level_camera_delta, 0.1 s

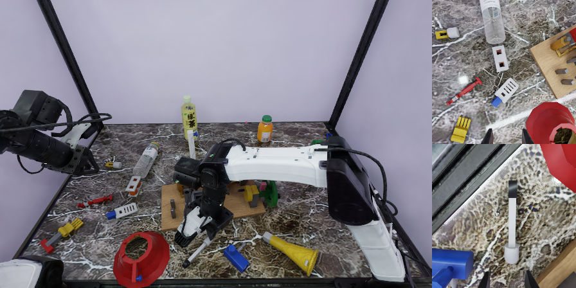R -30 580 305, -14 97 -20, -72 4 69, 30. L -339 431 408, 22 88 42, 95 -10 -30, 26. Camera 653, -1 65 76, 100 1 0

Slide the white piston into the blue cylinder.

R490513495501497501501 L500500500500500500499
